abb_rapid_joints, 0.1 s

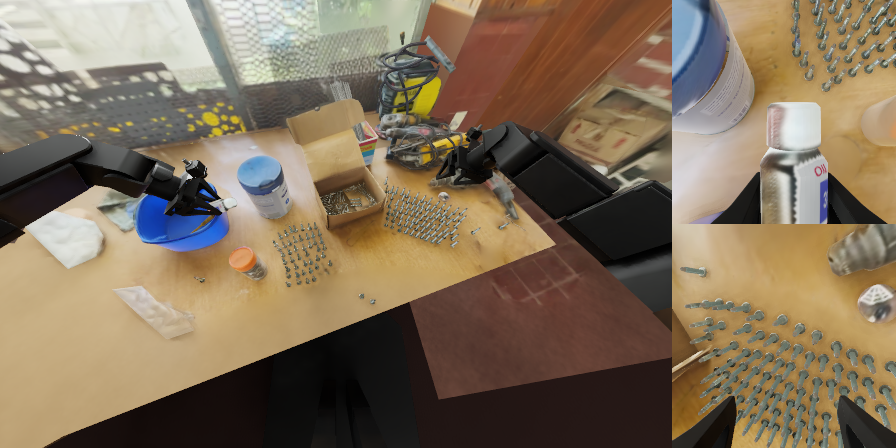R joints -42 45 44 -84 -73 -32 72, 617 -317 150, 24 22 -95, -12 -96 -25, 59. L joints 48 -63 -60 77 46 -68 -25, 504 330 165, 8 -57 -82, -99 -15 1, 33. Torso joints 60. Base. Camera 217 26 568, 50 -1 -87, -1 -100 1
T_ROB_R: MoveAbsJ [-41.6,44.9,43.9,-83.9,-72.7,-31.5,72.4], vmax, fine, tool0;
T_ROB_R: g_MoveTo 59.3;
T_ROB_L: MoveAbsJ [48.1,-63.3,-59.7,77.4,46.2,-67.7,-24.7], vmax, fine, tool0;
T_ROB_L: g_MoveTo 33.5;
Set_torso [60.0];
Set_base [0.0,0.0,0.0];

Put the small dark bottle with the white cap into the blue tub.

T_ROB_R: MoveAbsJ [-44.1,44.1,46.6,-77.4,-70.3,-29.0,72.8], vmax, fine, tool0;
T_ROB_R: g_MoveTo 58.9;
T_ROB_L: MoveAbsJ [48.2,-63.3,-58.2,72.5,38.5,-72.2,-19.8], vmax, fine, tool0;
T_ROB_L: g_MoveTo 0.0;
